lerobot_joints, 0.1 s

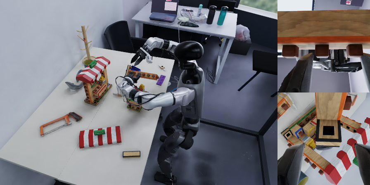R joints -83 -69 43 12 -2 -34 56, 362 -90 250, 50 60 -62, 20 62 76, 49. L joints -98 53 -91 28 81 1 71, 319 -10 237, -14 -99 -10, 98 -13 -16, 45. Camera 13 864 972, 23 -68 -70, -95 -31 0
{"right_j1.pos": -82.7, "right_j2.pos": -69.1, "right_j3.pos": 43.2, "right_j4.pos": 11.5, "right_j5.pos": -2.4, "right_j6.pos": -34.2, "right_j7.pos": 56.1, "right_grip.pos": 60, "left_j1.pos": -98.0, "left_j2.pos": 53.4, "left_j3.pos": -90.8, "left_j4.pos": 28.0, "left_j5.pos": 81.3, "left_j6.pos": 1.0, "left_j7.pos": 71.4, "left_grip.pos": 55}

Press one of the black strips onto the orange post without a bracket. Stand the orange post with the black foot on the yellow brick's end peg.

{"right_j1.pos": -82.6, "right_j2.pos": -69.1, "right_j3.pos": 43.1, "right_j4.pos": 11.2, "right_j5.pos": -1.8, "right_j6.pos": -34.1, "right_j7.pos": 56.2, "right_grip.pos": 60, "left_j1.pos": -98.0, "left_j2.pos": 53.4, "left_j3.pos": -90.8, "left_j4.pos": 28.0, "left_j5.pos": 81.3, "left_j6.pos": 1.0, "left_j7.pos": 71.4, "left_grip.pos": 40}
